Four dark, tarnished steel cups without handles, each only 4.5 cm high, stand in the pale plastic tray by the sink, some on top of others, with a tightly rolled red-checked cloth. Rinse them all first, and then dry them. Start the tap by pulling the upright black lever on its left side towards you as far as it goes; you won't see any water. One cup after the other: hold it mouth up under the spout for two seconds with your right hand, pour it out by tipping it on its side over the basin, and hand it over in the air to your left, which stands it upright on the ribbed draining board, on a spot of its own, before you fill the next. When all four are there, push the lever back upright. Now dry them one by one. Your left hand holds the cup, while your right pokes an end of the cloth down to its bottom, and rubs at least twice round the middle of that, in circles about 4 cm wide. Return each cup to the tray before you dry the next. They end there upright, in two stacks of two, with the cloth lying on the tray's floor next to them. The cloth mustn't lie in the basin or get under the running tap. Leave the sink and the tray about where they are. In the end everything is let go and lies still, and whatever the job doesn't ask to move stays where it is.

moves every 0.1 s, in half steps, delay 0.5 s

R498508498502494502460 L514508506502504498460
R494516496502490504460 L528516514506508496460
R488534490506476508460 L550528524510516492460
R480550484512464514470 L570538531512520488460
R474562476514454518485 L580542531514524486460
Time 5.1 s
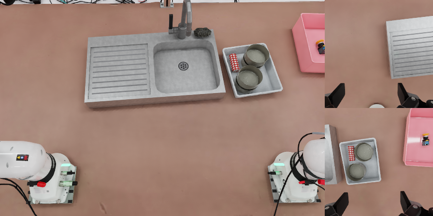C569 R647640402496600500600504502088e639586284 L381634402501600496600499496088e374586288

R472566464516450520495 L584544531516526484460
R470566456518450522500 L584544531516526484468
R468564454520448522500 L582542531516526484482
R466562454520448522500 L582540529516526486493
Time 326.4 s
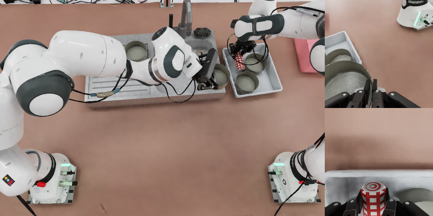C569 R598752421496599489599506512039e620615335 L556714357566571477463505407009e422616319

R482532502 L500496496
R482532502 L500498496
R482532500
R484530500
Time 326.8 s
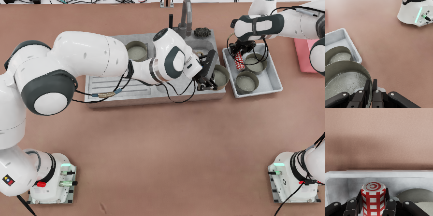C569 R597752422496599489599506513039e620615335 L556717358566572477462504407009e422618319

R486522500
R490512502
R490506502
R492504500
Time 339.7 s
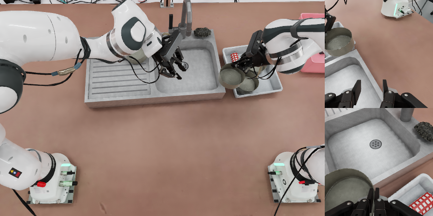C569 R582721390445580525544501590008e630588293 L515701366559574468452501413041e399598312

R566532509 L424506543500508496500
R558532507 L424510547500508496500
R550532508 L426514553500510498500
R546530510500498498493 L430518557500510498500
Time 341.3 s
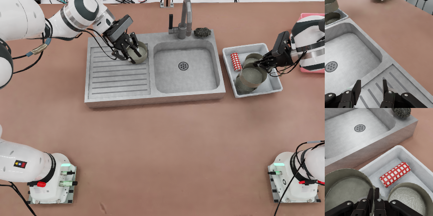C569 R607726393445579528547502588008e635589297 L467709392555573459442498419041e387601323

R504508506 L474526554500508496500
R500502504 L482522546500508498500
L480522546500508498500
L482520544502508496500
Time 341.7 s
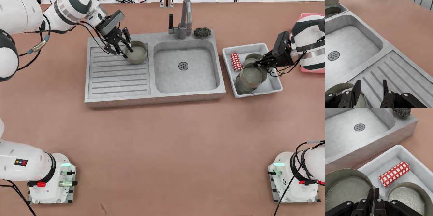C569 R608727394446579527546501589008e635589298 L458712401555572458440498420041e385606329

L486520538502506496500
L488520536502506496500
L488518532500506496500
L488518532500506496500
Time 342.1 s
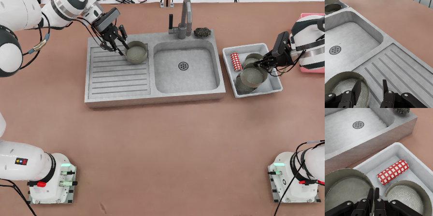C569 R609728395446580527546502589008e635590300 L453714406554572457439497421041e384610333

L492516530500506498500
L492518530502506498500
L492518530502506498500
L490518530500506496500
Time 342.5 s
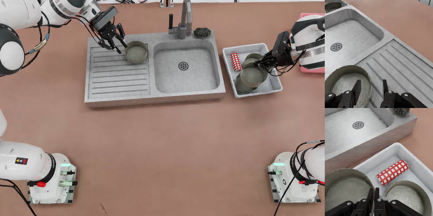C569 R609728395446580527546502589007e635590300 L451715408554572457439498421041e384611335

L492516526500506496500
L496516524500506496500
L500516522502506496500
L502516518502506496500
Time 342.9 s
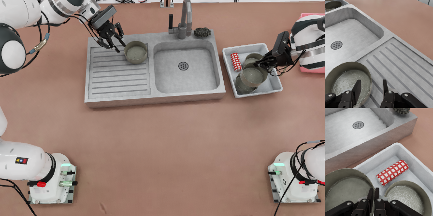C569 R609728395446580527546502589007e635590300 L450715410553572456439497421041e383613336

L502514518502506498500
L502514516502506498500
L502514516502506498500
L504514516502506498500
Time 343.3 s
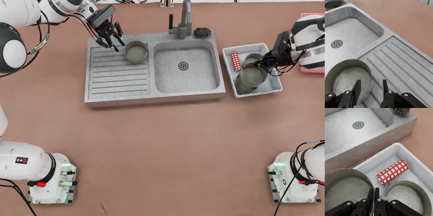C569 R609728395446580527546502589007e635590300 L449716411554572456439497421041e383613337

L504514516502506496500
L504514516502506496500
L504514516502506496500
L504514516
L504514516
L504512516
L504510514
L502504510
L502500504
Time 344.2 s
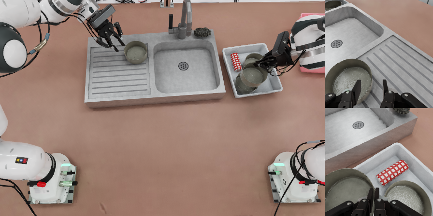C569 R609728395446580527546501589007e635590300 L448716411553572456438498422041e383614338

L500496502
L500494500
L500494500
L500496500
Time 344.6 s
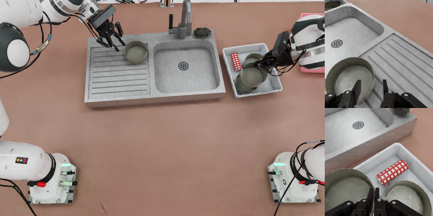C569 R609728395446580527546501589008e635590300 L449718413553572455437499423041e383616340

L500496498
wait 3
R498512498
R496522500498502500493
R494534500
R494544502
R496542504
R498548506
R500548508
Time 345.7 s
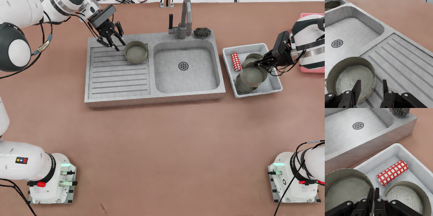C569 R609728395445579528547501588008e635590300 L449718414553572455436499423041e383617340

R500544512
R500542514
R500542516
R500540518
